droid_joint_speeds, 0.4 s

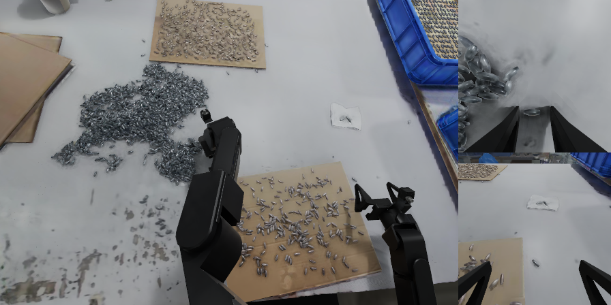R joints 4 5 -2 -106 -5 0 33, 444 -234 92, 94 0 -35, 0 -100 1, 99. L joints 59 -10 -59 29 65 36 -66, 617 223 13, 10 4 -99, 37 -93 0, 35. Camera 259 284 820, 39 -12 -91, -8 -99 10

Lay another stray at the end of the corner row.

[0.00, 0.00, 0.00, 0.00, 0.00, 0.00, 0.00, 0.01, 0.00, 0.01, 0.00, -0.03, 0.00, -0.01, -0.01, 0.93]
